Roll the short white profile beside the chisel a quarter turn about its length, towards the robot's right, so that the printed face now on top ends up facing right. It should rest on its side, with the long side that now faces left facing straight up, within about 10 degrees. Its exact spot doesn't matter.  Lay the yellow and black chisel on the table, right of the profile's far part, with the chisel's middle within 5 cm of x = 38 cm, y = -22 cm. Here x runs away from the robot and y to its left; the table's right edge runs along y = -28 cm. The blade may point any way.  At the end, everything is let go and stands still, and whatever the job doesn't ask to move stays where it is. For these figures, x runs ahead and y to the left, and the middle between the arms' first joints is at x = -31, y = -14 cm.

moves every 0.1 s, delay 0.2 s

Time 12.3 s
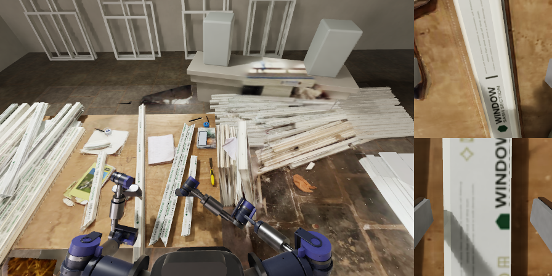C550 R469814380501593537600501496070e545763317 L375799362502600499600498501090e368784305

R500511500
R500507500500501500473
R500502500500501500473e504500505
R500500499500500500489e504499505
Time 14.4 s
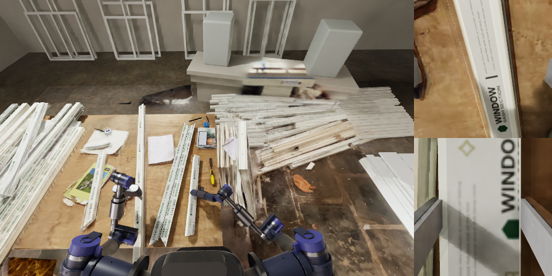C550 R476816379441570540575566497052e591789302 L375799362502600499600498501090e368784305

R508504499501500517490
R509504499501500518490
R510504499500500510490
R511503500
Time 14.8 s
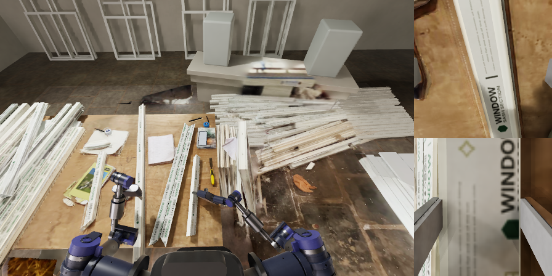C550 R479817379424551541555583498052e603792294 L375799362502600499600498501090e368784305

R508501499500500494514
R507501499499500488509
R506500499499500486500
R507498500499500486500
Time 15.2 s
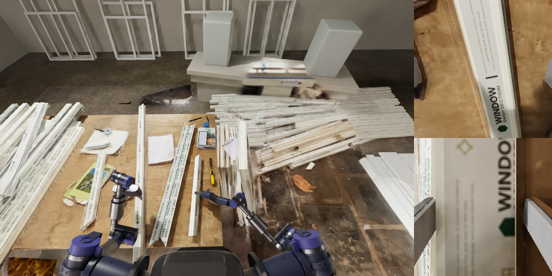C550 R484818379428557541561579497062e607792293 L375799362502600499600498501090e368784305

R508497500499500488500
R509496500500500489500
R509495499500500489500
R509494499499500490500
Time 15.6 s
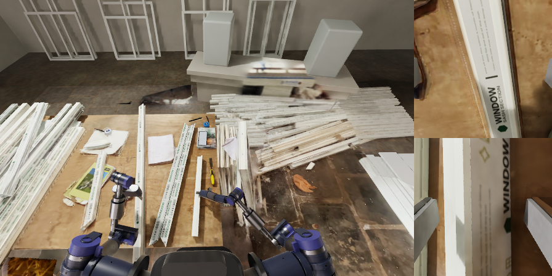C550 R488818380441569541575566496061e602790299 L375799362502600499600498501090e368784305

R508491500499500491500
R506488500500500490500
R502490500500500493500
R500489500500500495529
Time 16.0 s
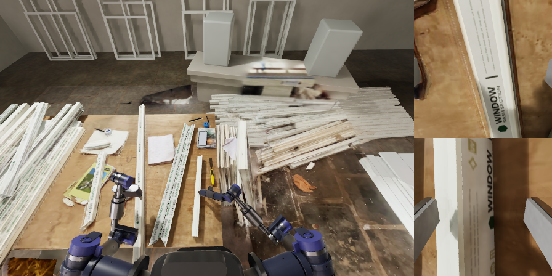C550 R492815379452578540584554496061e597788305 L375799362502600499600498501090e368784305

R501488500499500493529
R500485500499500492513
R498487500500500494500
R499488500500499495500
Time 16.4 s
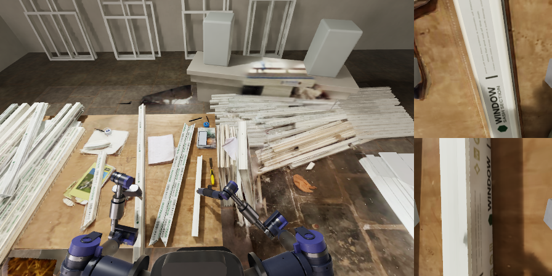C550 R492809379460583540589545495090e591785311 L375799362502600499600498501090e368784305

R499487500500499494500
R499486500500500494500
R499485500500500494500
R499489500500500496500
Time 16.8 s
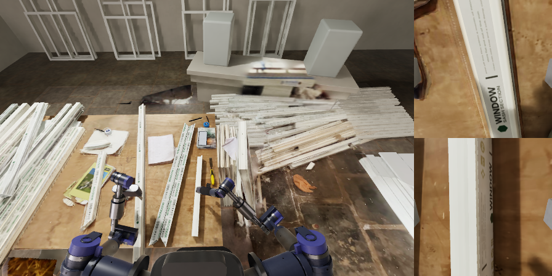C550 R492804379467586539593538496090e586782316 L375799362502600499600498501090e368784305

R498495500
hold
hold
hold
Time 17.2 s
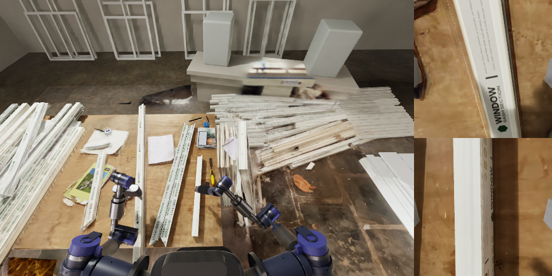C550 R492802379470587539594534496090e583780319 L375799362502600499600498501090e368784305

hold
hold
hold
hold
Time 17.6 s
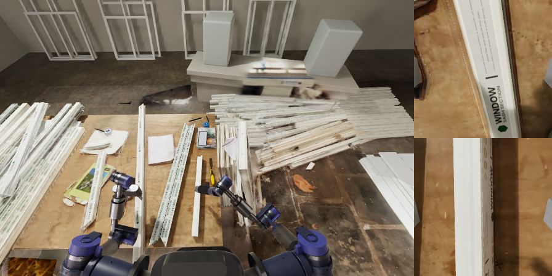C550 R492802379470587539594534496090e583780319 L375799362502600499600498501090e368784305

hold
hold
hold
hold
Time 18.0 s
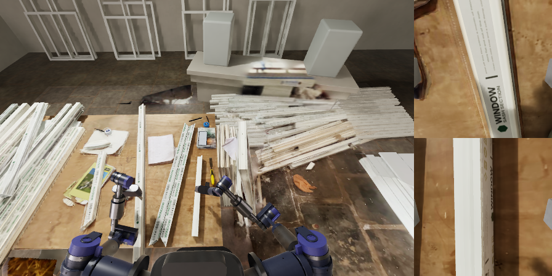C550 R492802379470587540594534496090e583780319 L375799362502600499600498501090e368784305

hold
hold
hold
hold
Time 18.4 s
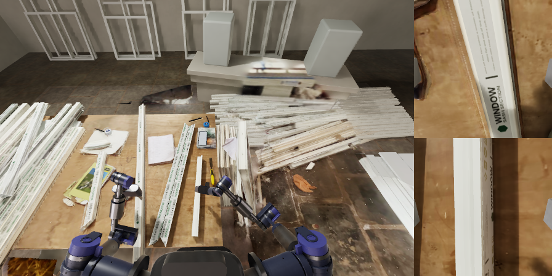C550 R492802379470587540594534496090e583780319 L375799362502600499600498501090e368784305

done
